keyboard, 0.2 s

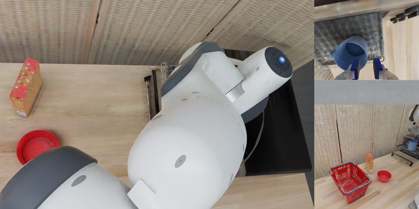R 366 695 268, 0 100 1, -6 1 -100, 26. Camera 957, 28 90 34, 95 -30 0

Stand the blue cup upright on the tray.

> r18 s1
